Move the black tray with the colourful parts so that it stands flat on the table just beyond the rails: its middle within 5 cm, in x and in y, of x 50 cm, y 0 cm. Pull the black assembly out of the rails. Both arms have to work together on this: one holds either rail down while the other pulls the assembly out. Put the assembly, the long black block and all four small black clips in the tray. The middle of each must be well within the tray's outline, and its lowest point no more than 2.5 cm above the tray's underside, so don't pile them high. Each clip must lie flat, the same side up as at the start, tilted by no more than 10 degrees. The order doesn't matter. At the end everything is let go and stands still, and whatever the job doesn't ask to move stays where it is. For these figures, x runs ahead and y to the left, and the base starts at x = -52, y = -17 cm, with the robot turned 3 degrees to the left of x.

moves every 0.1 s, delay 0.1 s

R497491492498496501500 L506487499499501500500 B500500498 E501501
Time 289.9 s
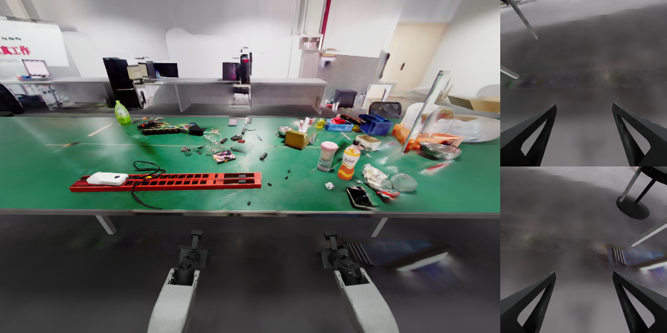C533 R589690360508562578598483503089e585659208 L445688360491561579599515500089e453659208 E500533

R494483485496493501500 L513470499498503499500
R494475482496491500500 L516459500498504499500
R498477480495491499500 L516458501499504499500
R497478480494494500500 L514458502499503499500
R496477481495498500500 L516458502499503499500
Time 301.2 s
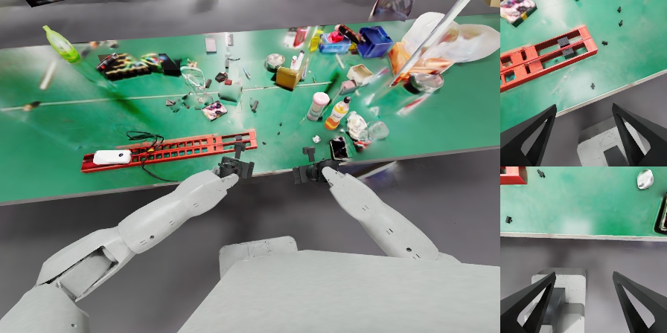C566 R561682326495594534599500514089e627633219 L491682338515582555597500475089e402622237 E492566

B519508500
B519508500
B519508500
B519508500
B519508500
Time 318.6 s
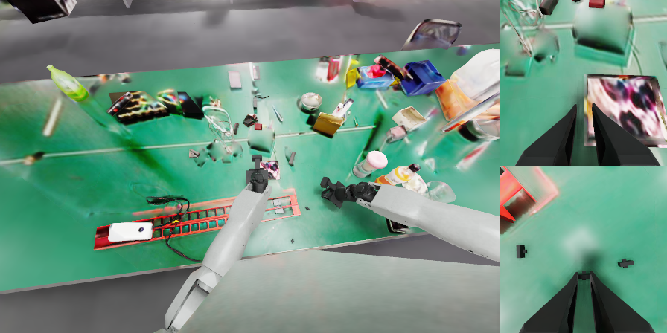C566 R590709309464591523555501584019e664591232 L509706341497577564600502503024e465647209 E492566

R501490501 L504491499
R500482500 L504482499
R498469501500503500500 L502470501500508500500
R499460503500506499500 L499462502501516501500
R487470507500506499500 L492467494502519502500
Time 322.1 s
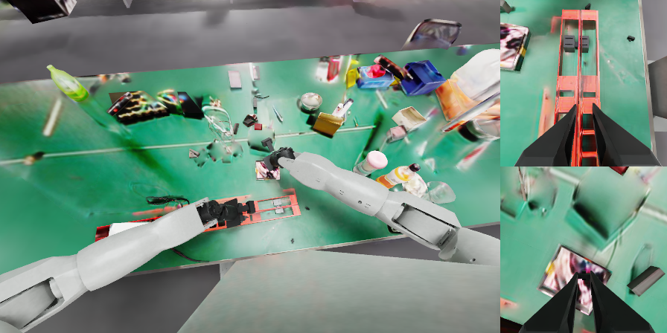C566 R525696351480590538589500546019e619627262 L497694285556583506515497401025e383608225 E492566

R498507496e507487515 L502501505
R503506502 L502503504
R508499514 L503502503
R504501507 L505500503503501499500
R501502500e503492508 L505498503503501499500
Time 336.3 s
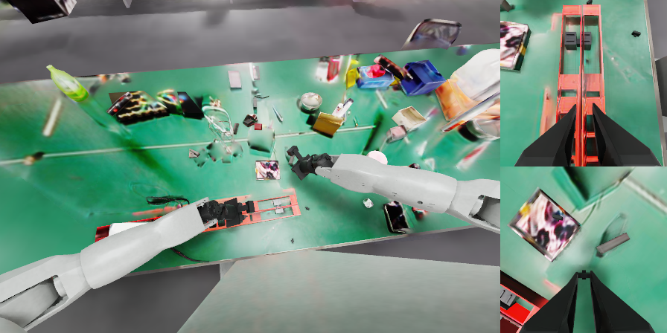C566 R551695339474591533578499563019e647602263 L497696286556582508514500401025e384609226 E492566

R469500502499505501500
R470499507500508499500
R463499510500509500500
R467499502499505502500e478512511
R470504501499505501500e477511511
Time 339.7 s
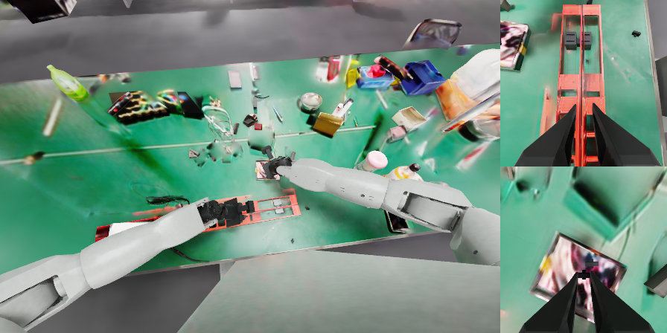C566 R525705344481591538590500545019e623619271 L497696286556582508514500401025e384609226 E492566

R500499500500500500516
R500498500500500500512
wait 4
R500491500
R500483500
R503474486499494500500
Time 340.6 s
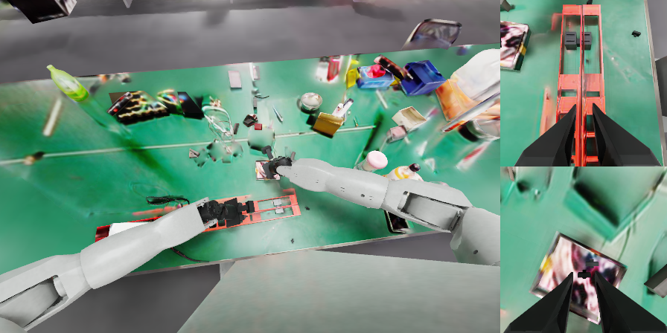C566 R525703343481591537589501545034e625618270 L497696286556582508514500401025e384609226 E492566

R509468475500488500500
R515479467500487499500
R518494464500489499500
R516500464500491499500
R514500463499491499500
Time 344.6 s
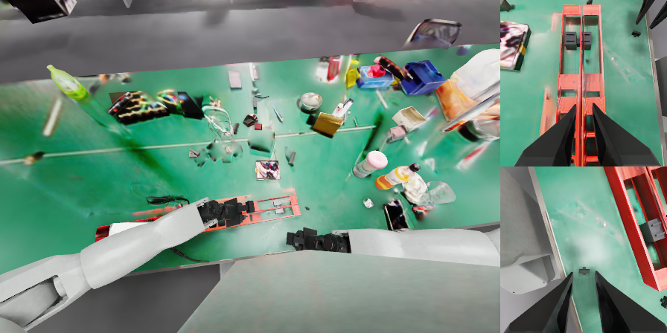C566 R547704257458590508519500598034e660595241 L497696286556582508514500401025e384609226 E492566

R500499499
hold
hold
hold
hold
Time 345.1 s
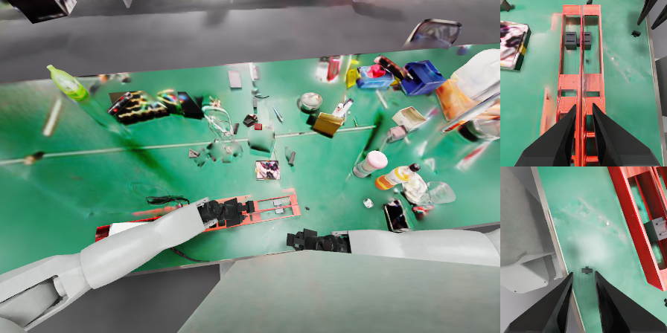C566 R547704256458591508519500598034e660596241 L497696286556582508514500401025e384609226 E492566

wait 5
R500502501500500500509
R500506502500501500509
R499507502500502500506
R498506501
R498505501500502501500
R499505502
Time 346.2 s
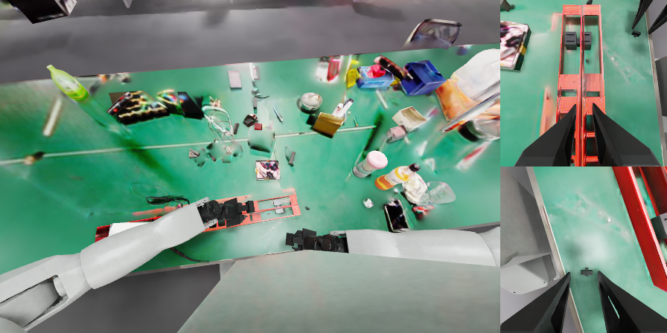C566 R547708256459591508520501598042e659597241 L497696286556582508514500401025e384609226 E492566

R499504502501502501500
R498501502
R498499501
R499497501
R500497501
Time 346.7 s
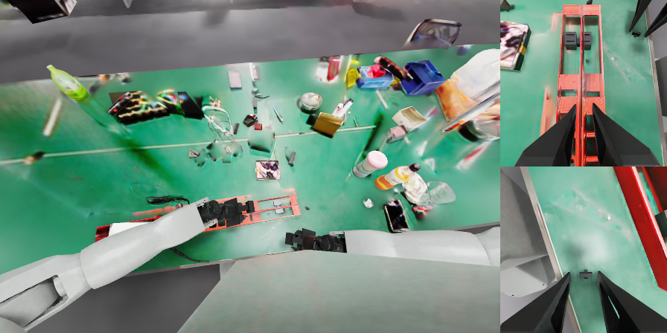C566 R547709257459591509522501598042e659598240 L497696286556582508514500401025e384609226 E492566

R500498501
hold
hold
R500498500
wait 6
R500499500500500500472
R500499500500500500472
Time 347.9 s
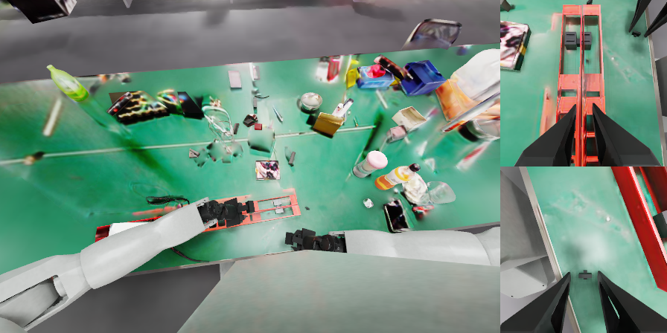C566 R547709257458590509522500598031e659598240 L497696286556582508514500401025e384609226 E492566

R500498500500500500483
R500498500500500500495
R500498500500500499495
R500499500500500499495
R501491500500500500505
R500483500
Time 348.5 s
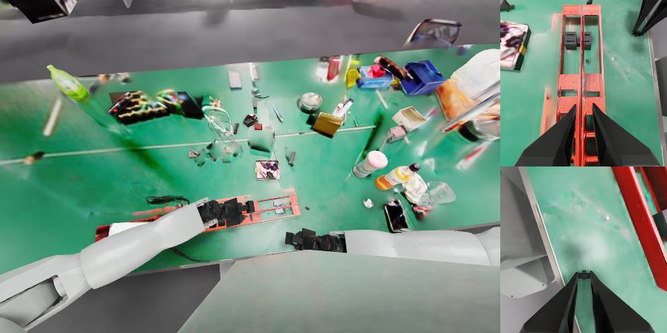C566 R547709257458590509522500597019e659597240 L497696286556582508514500401025e384609226 E492566

R498466509500506500500
R498455519500513499500
R493467528500513500500
R491486529499510500500
R492499533500509499500
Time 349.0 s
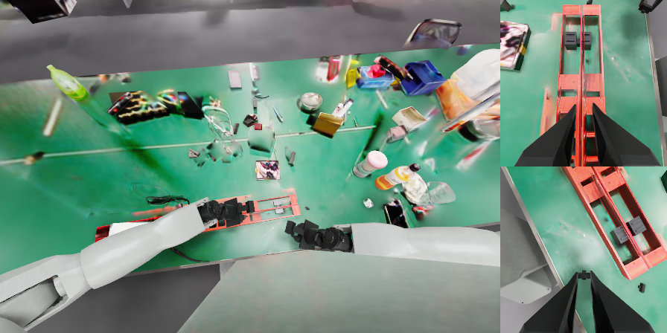C566 R545695266460590515539501592019e661595240 L497696286556582508514500401025e384609226 E492566

R492498524500506499500
R491497524500506500500
R491498530500508500500
R489499538501509500500
R490498527501506500500
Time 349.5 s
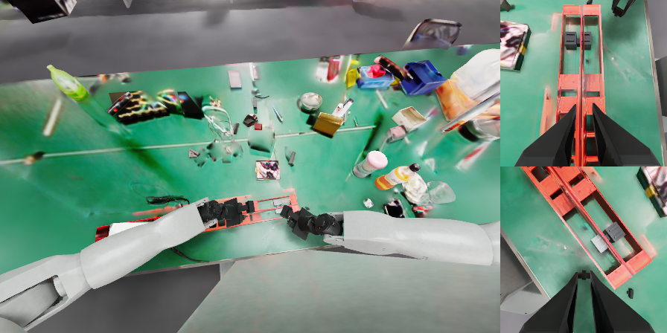C566 R541695281463591521551501586019e657600243 L497696286556582508514500401025e384609226 E492566

R490498525500506500500
R491499529499508499500
R489498538501509500500
R489498526501506500500
R490498524500506500500
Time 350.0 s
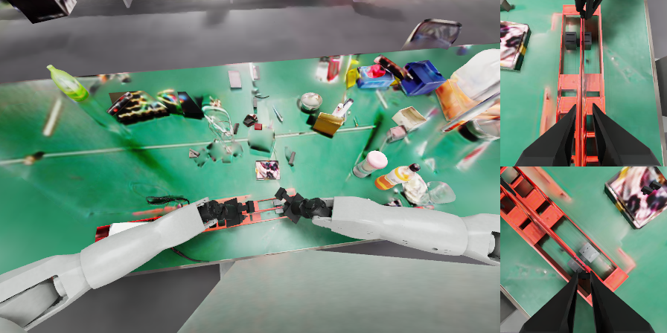C566 R537695296466590526562500578019e651607246 L497696286556582508514500401025e384609226 E492566

R490499529499507500500
R488498537500509500500
R490496528501506500500
R489497525501506500500e487506515
R490500528500508500500e484507517
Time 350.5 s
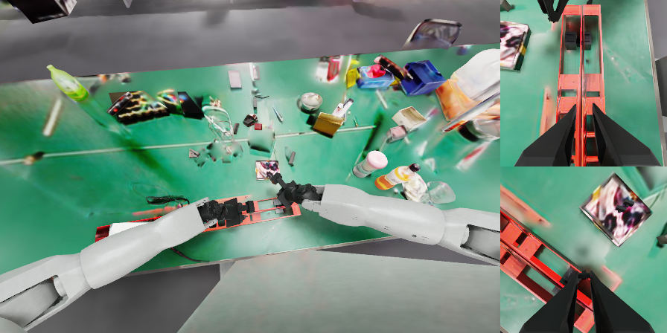C566 R534695308470591529571501570019e644613250 L497696286556582508514500401025e384609226 E492566

R488497540500509500500
R489492534502506501500
R488495528501506501500
R490499528500508500500
R488500535500510500500e477508519
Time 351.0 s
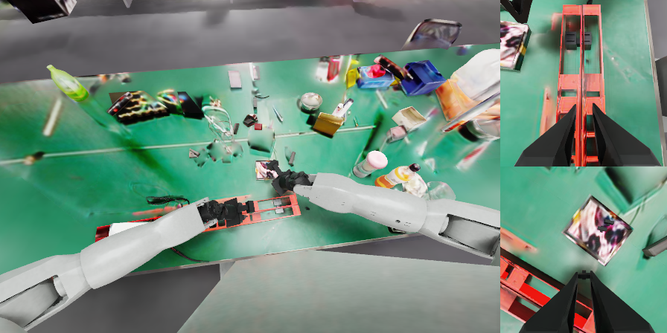C566 R531695324475591534581500559019e637616257 L497696286556582508514500401025e384609226 E492566

R488497524500506500500e484502519
R489497527501506500500
R491501531501508500500
R491505528500508500500
R489503521500506501500
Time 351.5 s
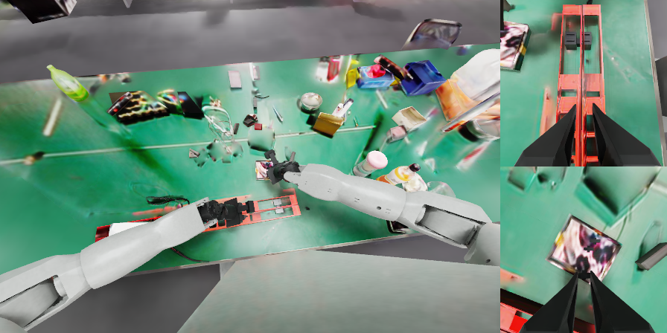C566 R528698337481591536588500547019e629620262 L497696286556582508514500401025e384609226 E492566

R492500512500503501500
R495504505e496497508
R498507502e499495508
R501507504
R501503505
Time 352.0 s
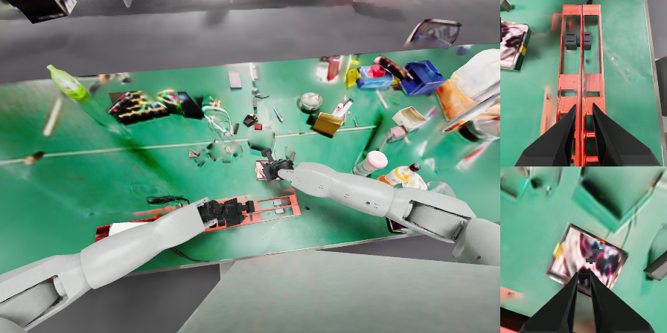C566 R525702338481591536589501545019e625622265 L497696286556582508514500401025e384609226 E492566

R499502503
R498503502
R498504502
R498504501
R498503501
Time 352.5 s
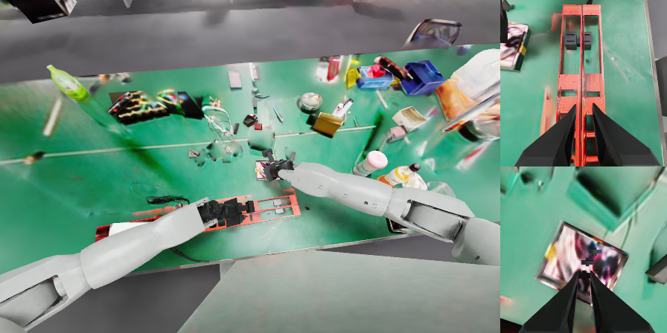C566 R526705339482591537590500544019e624622265 L497696286556582508514500401025e384609226 E492566

R498501501
R497499500e500496505
R497497501e501496505
R498496502
R499497502
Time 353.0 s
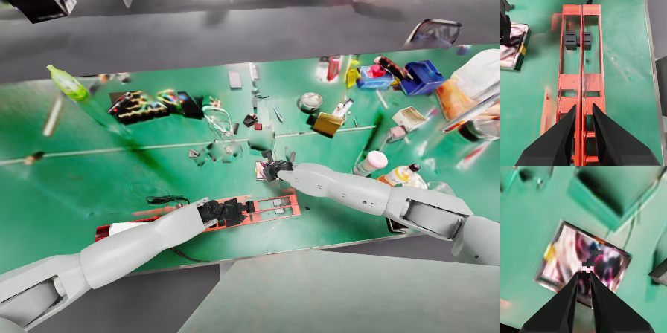C566 R526705339481591537590500545019e624622266 L497696286556582508514500401025e384609226 E492566

R499497501
R499498501
R500498501
R499498501
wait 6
R500498500500500500516
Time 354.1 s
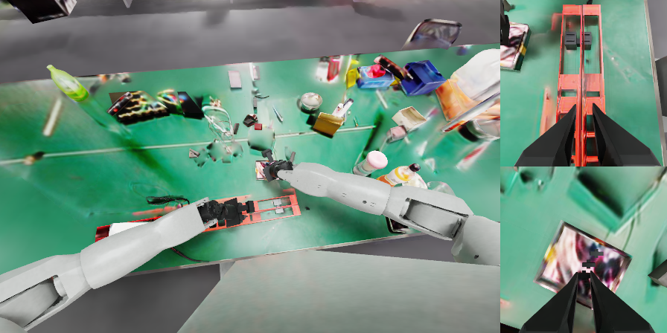C566 R526705340481591537589500545019e624622266 L497696286556582508514500401025e384609226 E492566

R500498500500500500516
R500498500501500500512
R500498500
hold
hold
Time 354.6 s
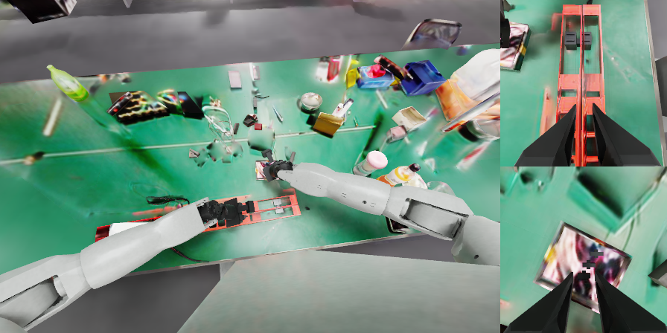C566 R526705340481591537590500545034e625621266 L497696286556582508514500401025e384609226 E492566

hold
R501491500
R500483500
R501476498500492500500
R504475498500484500500
R514480495500480499500
R521486493501481499500
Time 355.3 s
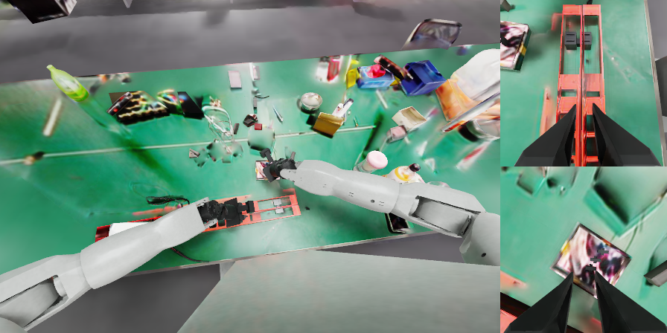C566 R524697336473591532579502561034e630615268 L497696286556582508514500401025e384609226 E492566

R524492489501482498500
R524495486501482498500e526465510
R521495485500481499500e524466511
R520492490501480500500
R521490497503481500500
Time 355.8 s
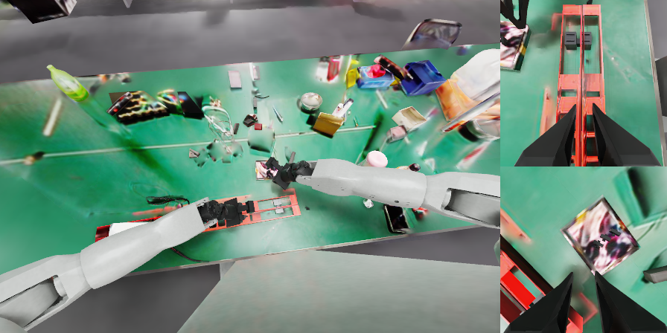C566 R534697326464591520554502584034e641602272 L497696286556582508514500401025e384609226 E492566

R521493493502482500500
R519495487501482500500
R519495487501482500500
R519494488501481500500
R519494489501481500500
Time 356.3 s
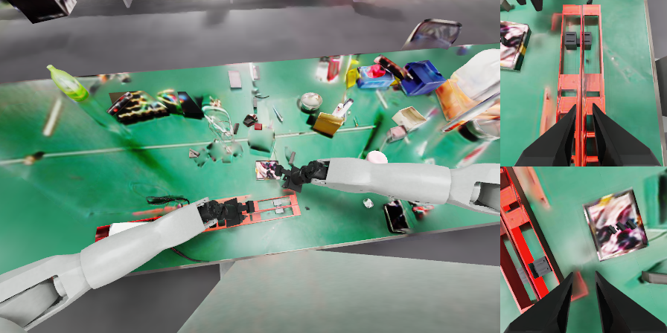C566 R542696318459591508522502597034e649592272 L497696286556582508514500401025e384609226 E492566

R518494489501482500500e512491490
R518495488501482500500e511495486
R518499483501481500500
R522505472498481499500
R520500479499481500500
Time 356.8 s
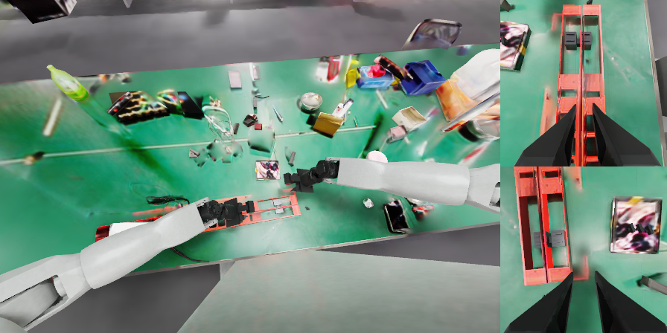C566 R551697309458591493488502599034e653588269 L497696286556582508514500401025e384609226 E492566

R517494489501481500500e508495489
R517493492502481500500e508498487
R517498483501481501500
R521505468497481499500
R521502475498481499500
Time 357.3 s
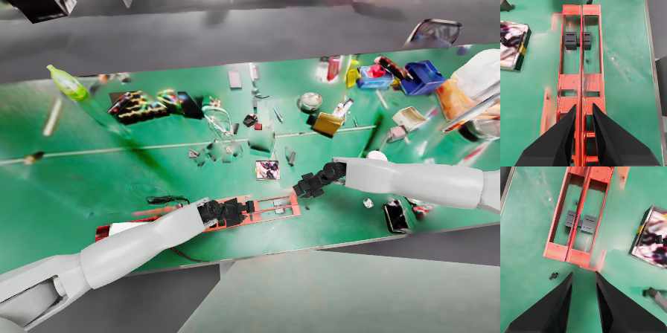C566 R559696301462591480455501589034e657586266 L497696286556582508514500401025e384609226 E492566

R518497485500481500500e506497491
R517496488501481501500e505499490
R516501483500482501500
R519508473498482499500
R511504485499489499500
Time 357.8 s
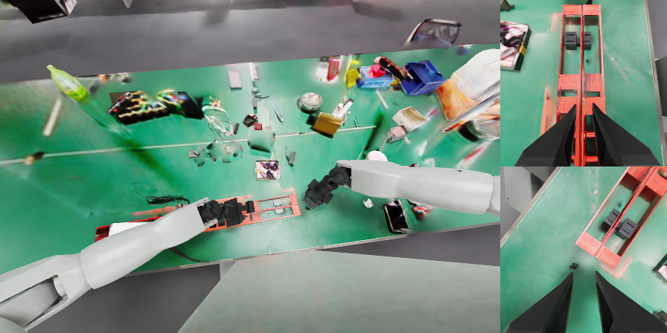C566 R567697293470590469428500569034e658585263 L497696286556582508514500401025e384609226 E492566

R505505497500491500500
R503509499500489500500e494510499
R502511499500489500500e493512499
R498509496500493501500
R500510490498496500500
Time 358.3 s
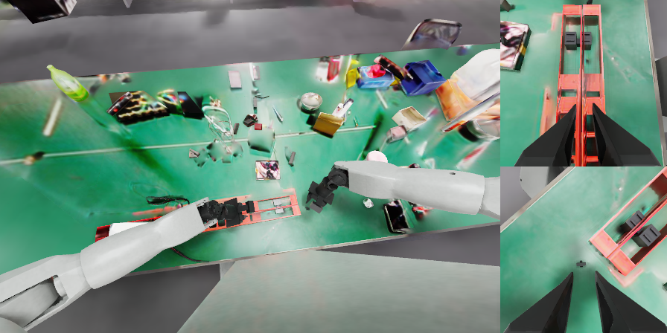C566 R569700293475591466418499557034e657587263 L497696286556582508514500401025e384609226 E492566

R501508495
R499506500
R499506500
R499506499
R499503499
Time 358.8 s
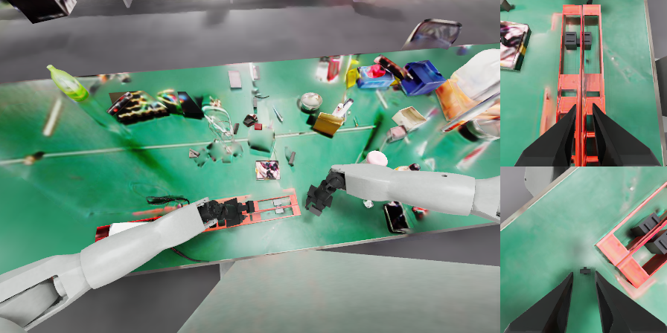C566 R570703292477591465417500556034e656589263 L497696286556582508514500401025e384609226 E492566

R499501498
R498500498
R499500499
R499499498
hold
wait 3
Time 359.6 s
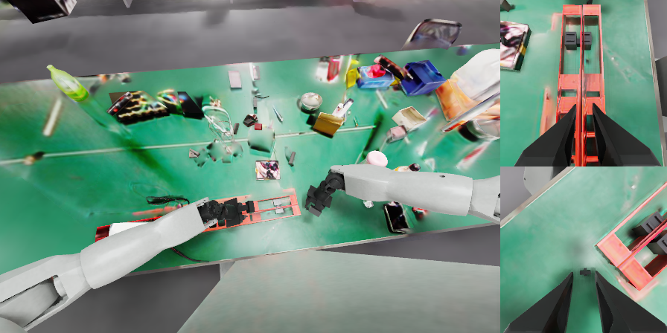C566 R569704292476590465417500556034e655590264 L497696286556582508514500401025e384609226 E492566

hold
R500503501500499500509
R500506501500498500509
R499507501500498500505
R498506500
R499506500
R500507501500498500500
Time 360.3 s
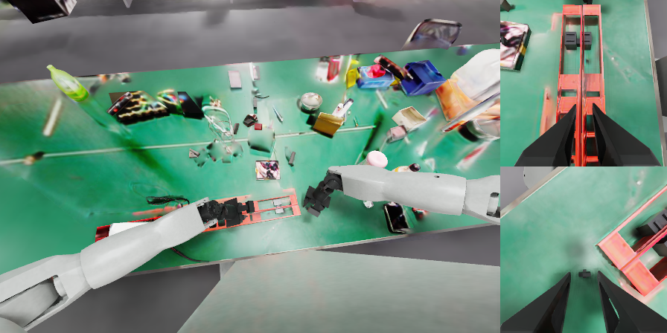C566 R569707292477590464416500554042e654592264 L497696286556582508514500401025e384609226 E492566

R500505500e497506496
R499501501e498505496
R500500497
R501500495
R501499498
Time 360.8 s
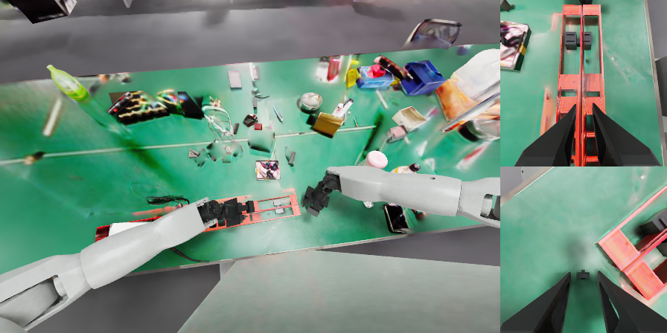C566 R569709292477590464415499553042e653594263 L497696286556582508514500401025e384609226 E492566

hold
hold
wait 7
R500498501500500500472
R500498500500500500472
R499499500500500500484
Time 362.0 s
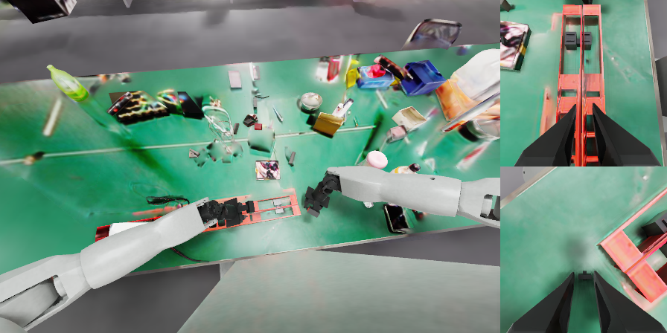C566 R569709292477590464415500552019e653594263 L497696286556582508514500401025e384609226 E492566

R500499500500500500495
R500498501500500500495
R500498500500500500495
R500490500500500500505
R500483500
R500476501500509500500
R502474504501517499500
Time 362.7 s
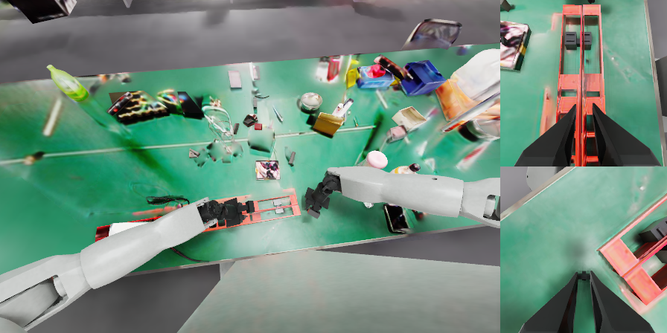C566 R568705290476590463416500555019e655592262 L497696286556582508514500401025e384609226 E492566

R502476506501521499500
R499479505500521499500
R493485508500520500500
R487490511500520500500
R484495514500520500500
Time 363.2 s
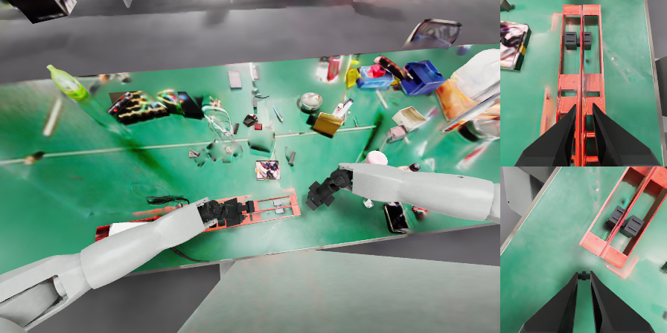C566 R565696296466591475442500581019e659587259 L497696286556582508514500401025e384609226 E492566

R483497515500520500500
R481499514500520500500
R482500513500519500500
R481500513500519500500
R482500513500520500500
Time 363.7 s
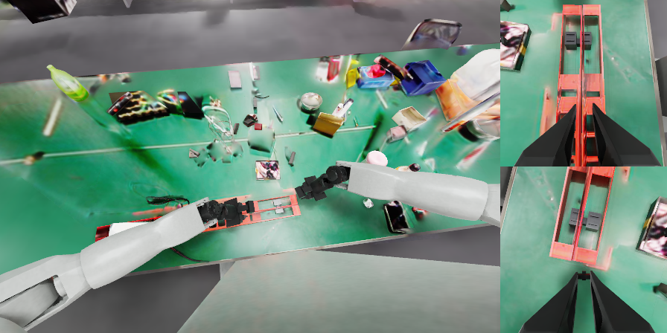C566 R557695305459591489473500596019e657591258 L497696286556582508514500401025e384609226 E492566

R482500513499520500500e492516494
R482500512499519500500e491517493
R481502510499520500500
R482503507498519500500
R482502509499519500500
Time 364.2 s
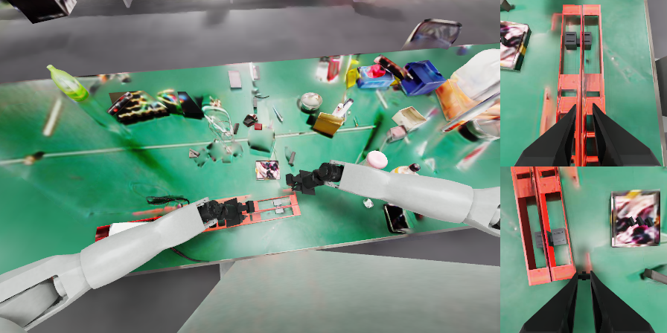C566 R549695313458591503509500600019e653599257 L497696286556582508514500401025e384609226 E492566

R481501513500520500500
R481501512499520500500
R480502508498519500500
R480502509499519500500
R481503509499519500500
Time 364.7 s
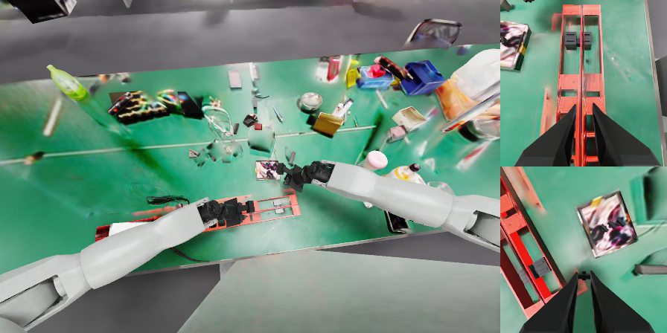C566 R540694323462590519543499590019e645610253 L497696286556582508514500401025e384609226 E492566

R481504508498519500500
R480504507498519500500
R478503508498519501500e472525492
R478503507498519501500e471523494
R480503510499519500500
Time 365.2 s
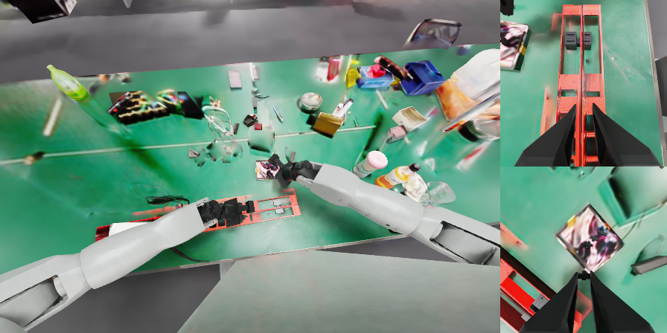C566 R532695328470591529571501571019e632624248 L497696286556582508514500401025e384609226 E492566

R481499518501520500500
R479507508499519501500e464523491
R480516497497518502500e469517494
R489511498498511501500
R499506505500505500500
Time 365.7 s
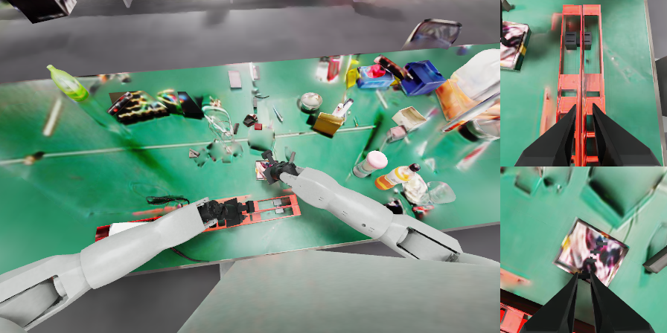C566 R525698334480591537589501546019e619633246 L497696286556582508514500401025e384609226 E492566

R501508502e506492513
R502510502e509489517
R505504505
R507501510
R503503505
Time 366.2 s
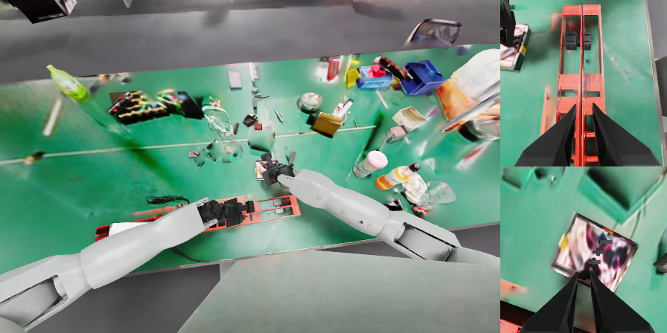C566 R525702335480591537590502544019e619632249 L497696286556582508514500401025e384609226 E492566

R502505501e506491513
R501506499e507490515
R504502505
R506500508
R503500503
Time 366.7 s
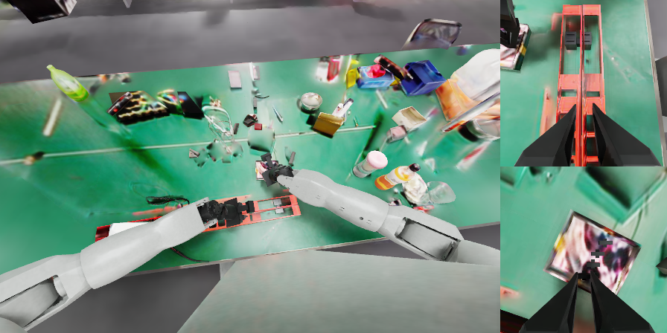C566 R525705335481591537590501544019e620630252 L497696286556582508514500401025e384609226 E492566

R501499500
hold
R501498501
R501498501
R501498501
hold
R501498501
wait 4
R500499500500500500516
R500499500500500500516 L500499500
R500491500500500500512
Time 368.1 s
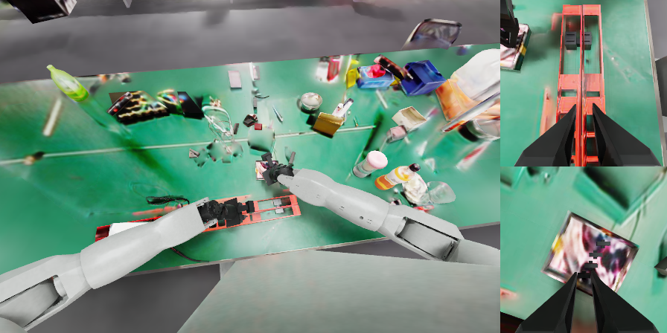C566 R525705335480591537590501545033e621630252 L497696286556582508514500401025e384609226 E492566

R500483500e508490509
R507475504502508500500e508493502
R514469513505516500500
R522478520506520500500
R524496511503518501500
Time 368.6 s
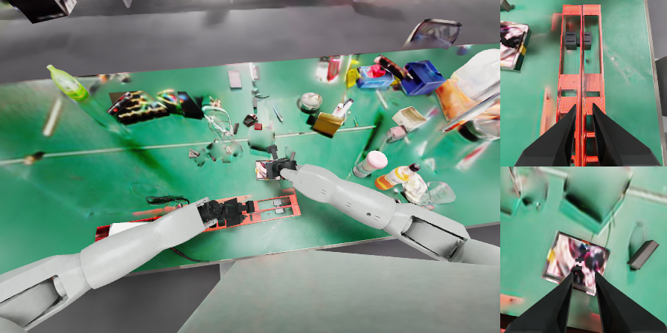C566 R531693343489588547596498527034e622629252 L497696286556582508514500401025e384609226 E492566

R514505501500510500500
R517504506501512500500
R523501515503516501500
R517499512503512501500e489509484
R518502510502512500500e485511482
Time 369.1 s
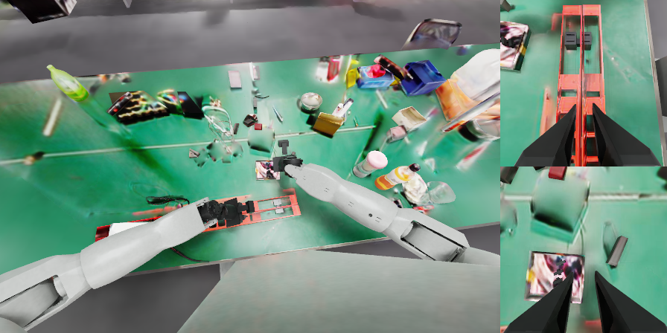C566 R542693350499585552600498504034e620632247 L497696286556582508514500401025e384609226 E492566

R520506508502516500500
R511507503501511501500
R513507503501512501500
R515507505501513501500e453522467
R517504509501513501500e453520471
